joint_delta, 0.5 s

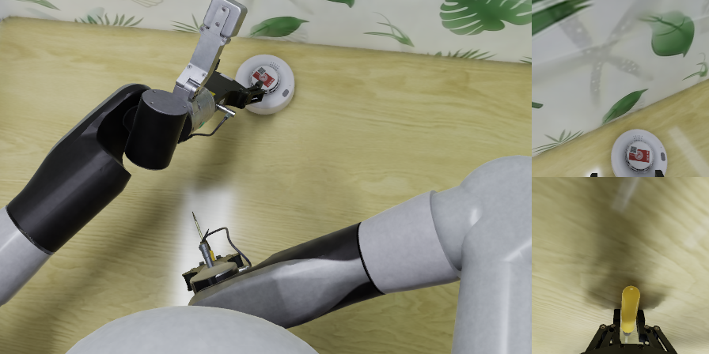R joints 86 6 -123 -107 -38 3 59, 284 62 18, 30 16 -94, -45 89 1, 19. L joints -40 23 49 -88 -66 51 31, 561 54 101, 64 -28 -72, -40 -91 0, 68. Camera 115 -36 1105, 28 3 -96, 10 -100 0

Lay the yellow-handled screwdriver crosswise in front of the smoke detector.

R493505505501496497505481 L498502499491492499507501
